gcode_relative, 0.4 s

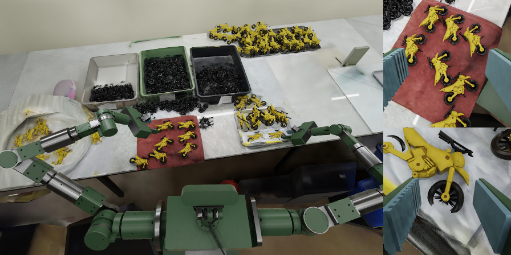R 514 -527 41, 38 41 -83, 72 -70 -2, 46. L 447 238 268, 32 -49 -81, -84 -54 -1, 68. Camera -110 46 1136, 53 0 -85, -2 -100 -1

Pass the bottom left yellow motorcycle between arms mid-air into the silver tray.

T1 G91 G1 X-3.9 Y54.4 Z69.6 A0.0 B-0.1 C15.7 S49.3
T2 G91 G1 X0.0 Y0.0 Z0.0 A0.0 B0.0 C0.0 S67.1
